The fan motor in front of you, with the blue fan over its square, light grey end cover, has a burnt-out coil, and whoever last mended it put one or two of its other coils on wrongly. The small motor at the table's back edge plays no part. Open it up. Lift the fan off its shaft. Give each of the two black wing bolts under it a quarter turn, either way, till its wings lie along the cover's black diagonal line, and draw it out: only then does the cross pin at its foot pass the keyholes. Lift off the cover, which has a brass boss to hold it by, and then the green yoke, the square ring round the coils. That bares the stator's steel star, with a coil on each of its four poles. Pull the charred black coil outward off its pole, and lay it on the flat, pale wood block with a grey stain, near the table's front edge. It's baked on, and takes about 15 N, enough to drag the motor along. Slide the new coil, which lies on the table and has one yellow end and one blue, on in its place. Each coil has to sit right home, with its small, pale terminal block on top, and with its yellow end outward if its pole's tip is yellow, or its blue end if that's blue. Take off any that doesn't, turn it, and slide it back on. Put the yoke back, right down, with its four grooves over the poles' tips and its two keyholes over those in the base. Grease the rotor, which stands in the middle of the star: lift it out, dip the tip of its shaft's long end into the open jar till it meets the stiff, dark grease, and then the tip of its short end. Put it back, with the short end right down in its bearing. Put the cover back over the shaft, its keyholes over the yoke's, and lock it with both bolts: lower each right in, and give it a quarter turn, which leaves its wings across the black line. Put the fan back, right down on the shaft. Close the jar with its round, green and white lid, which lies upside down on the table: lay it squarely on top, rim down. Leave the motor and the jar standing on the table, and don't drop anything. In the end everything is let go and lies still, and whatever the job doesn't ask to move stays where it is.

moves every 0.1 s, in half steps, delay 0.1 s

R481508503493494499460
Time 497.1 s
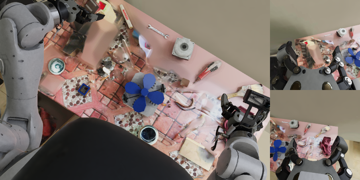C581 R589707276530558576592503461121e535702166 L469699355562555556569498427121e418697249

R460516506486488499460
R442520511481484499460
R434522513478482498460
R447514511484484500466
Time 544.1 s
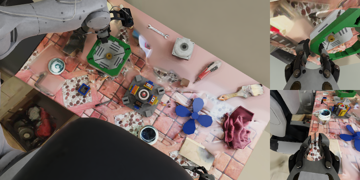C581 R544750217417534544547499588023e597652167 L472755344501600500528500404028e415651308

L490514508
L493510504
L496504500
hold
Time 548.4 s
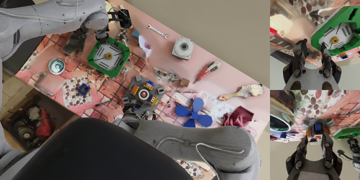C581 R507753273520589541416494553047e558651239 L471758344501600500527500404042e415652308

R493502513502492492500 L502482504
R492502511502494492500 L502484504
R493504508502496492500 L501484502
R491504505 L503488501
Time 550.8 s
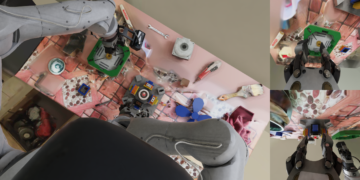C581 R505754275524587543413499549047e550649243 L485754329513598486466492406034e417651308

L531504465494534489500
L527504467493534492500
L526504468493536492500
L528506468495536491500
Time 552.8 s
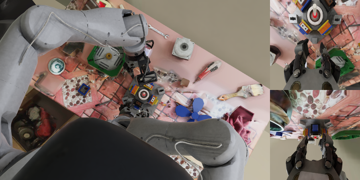C581 R505754275524587543413499549047e550648243 L507758305512590459404500472034e446648308

hold
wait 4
R502506504493500504500 L501518502500502500500
R502510508488500507500 L500536504
R508512518489502506500 L496544500
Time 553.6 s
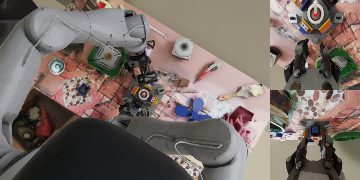C581 R505756275521590539413500549047e550648243 L507761306512591459404500473034e448650306

R509518520491502505500 L496540497
R509520516 L498522496
R508520511e490502503 L499508498
R505516502500502500460e490500503 L498502501500502500466
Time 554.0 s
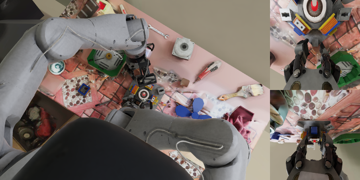C581 R506759278520592535413499550047e550648243 L507766306511591459404500473034e451653304

R500504500500500500460 L497502499500502500466e509492500
R500500500500500500463 L500502500500500500479e507492501
R500500500500500500464 L500502500502500499481
R500500500500500500464 L502500499502500499481
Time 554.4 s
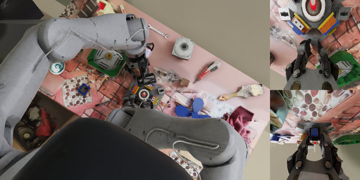C581 R506760279520592535414499550038e550648243 L506766306511591459404500473020e452653304

L502500499500500500481
R496500493
R493500488
R488500482
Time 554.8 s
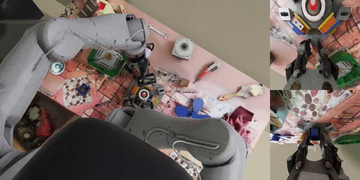C581 R507760278520591536414499551037e549648243 L507766306511591459404500473020e452653304

R484502475
R476502465
R469502456 L498502505
R467500452 L498502505
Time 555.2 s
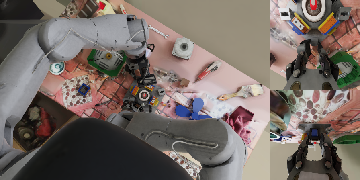C581 R505760274521591536414500551037e549649243 L507766305511590458404499473020e453653304

R469498456 L498500505e510490501
R476498468 L498500505e512488500
R488486491 L497502506
R494478497 L498502505
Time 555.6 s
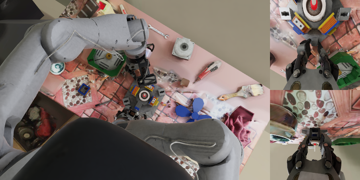C581 R501759268520592535414500550037e548650243 L507766305511590458404500473020e454652303

R496476500 L497500504
R498482501 L497500504
R500484500 L497502504
R500482500 L497502504
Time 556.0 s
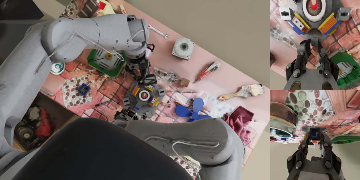C581 R500755267520592535413500550037e549648243 L507766305511590458404500473020e454652303

R498482501 L497500504
R498484501 L498500505
R500490500 L497502504e509492500
R501496502 L497502504e509492500
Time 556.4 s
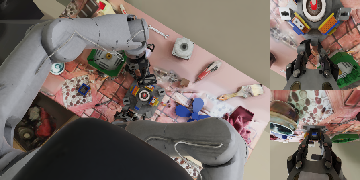C581 R500753267520592535413499550037e549647243 L507766305512590458404500473020e454651303

L496502505
L497500504
L497500504
L497502504
L497502504
L496500505
L497500504
L497502504
L497502504
L497500504
L497500504
L497502504502502499515
L497502504502502499515
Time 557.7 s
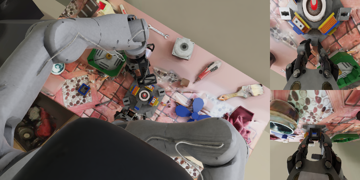C581 R500753267520592535414499550037e549646243 L507766305512590459404500473021e455651303

L496500502500500500512
hold
hold
hold
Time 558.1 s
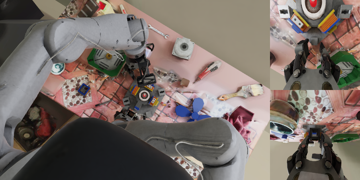C581 R500753267520592535414499550037e549646243 L507766306512591459404500473033e454649304

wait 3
L499476498
L499452498
L496440500501492497519
L489442497500484496519
L475462488498474492512
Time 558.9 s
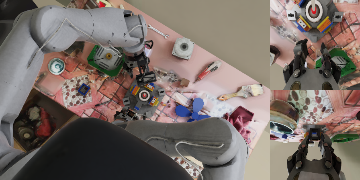C581 R500753267520592535414499550037e549646243 L505756306515591460405501467050e446642309

L471482484498466488500
L463492482496464489500
L463492482496464489500
L465490483496464489500
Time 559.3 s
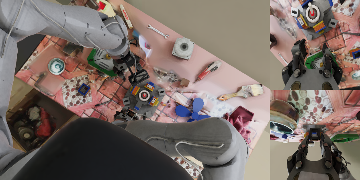C581 R500753267520592535414499550037e550646243 L498754303532588466418508444052e429637312

L465490483497464490500
R511480492 L465492483497464490500
R525460484 L463494479496464489500
R539452479 L465496483497468490500
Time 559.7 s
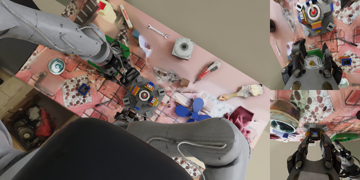C581 R502749265520592535413500550037e553643243 L492752301548584476437514424052e414636311

R548452476 L470498482496472493500
R550454475 L473498485497476495500
R557472471e538452486 L473500485497478495500
R561488466e538460482 L474500487497476495500e452512479
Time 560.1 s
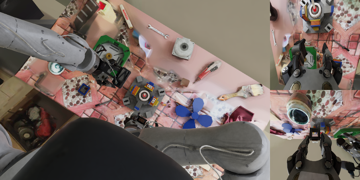C581 R511740260519592536413498550037e561635240 L487751299556581484453516413052e403637308

R569496460 L473502488497476495500e452512479
R546498472 L484500491497486495500
R546502472 L485500490497486495500
R557502467 L482500492499480494500
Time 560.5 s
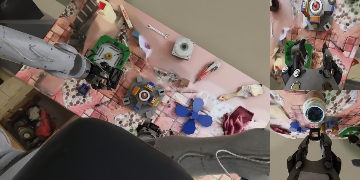C581 R521740255519591536413498550037e569630236 L483751298561579492466517408052e395638305

R570502457 L473502485497478495500
R549502469 L482502487498484496500
R547504470 L483502489498484496500
R556506465 L481502490499480494500
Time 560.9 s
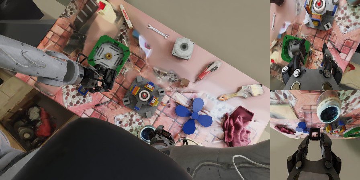C581 R531740248519591536413498549037e576627231 L479751297565576500480517404052e390639302

R570508457 L474502487499478494500
R549506469 L481502486496486497500
R547512470 L482502487496484497500
R552522467 L480502493499478494500
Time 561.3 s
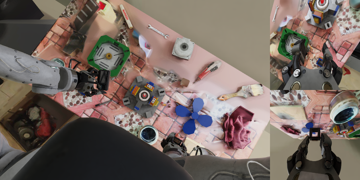C581 R541741243519591536413498549037e581625225 L475751296567574509494517402052e387640300

R566528457 L473504485496478493500
R545518471 L482504487498486496500
R545520473e519506476 L483504489498486496500
R550528470e522510474 L481504490499480494500
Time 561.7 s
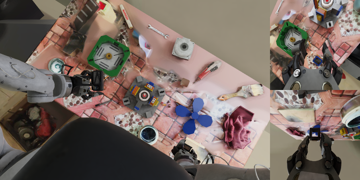C581 R551745237519591537413498549037e585625221 L472751294569571517508516402052e384641298

R564538458 L474506487497478495500
R544528467 L483504486496486497500
R539534472 L481506490497482495500
R539546472 L477506492500472491500
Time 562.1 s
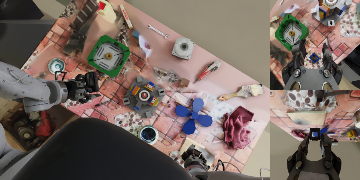C581 R559751232519591536413498550037e588627217 L468751294569568527523515404052e383643296

R540544469 L473512485497478495500
R521538480 L473514480496476493500e489526481
R507538492 L468512488498466492500e488534474
R500526496499500498516 L462520480496464493500
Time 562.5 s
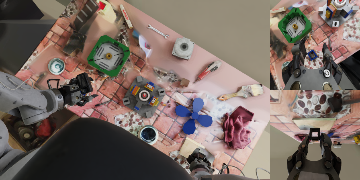C581 R565760228520591535414500550037e588632217 L462753292565564541544512411052e381648292

R496510497500498500516 L464520481497466490500
R497502499498498501514 L463520482497466490500
L460520481497464490500
R502484499 L465518483498466492500
